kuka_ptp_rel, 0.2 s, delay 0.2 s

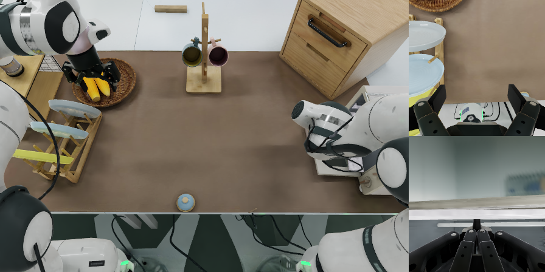R joints -11 8 11 -140 -65 108 -31, 413 -582 49, -16 -86 -49, 98 -19 1, 0. L joints 1 -11 -6 -108 -2 92 -1, 477 352 304, -8 -4 -100, -2 -100 4, 88. Camera -42 42 949, 48 -1 -88, -1 -100 1

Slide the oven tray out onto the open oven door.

R: PTP_REL {A1 0.74, A2 0.60, A3 0.62, A4 0.60, A5 0.97, A6 -1.06, A7 0.45}
R: GRIP(0.5)
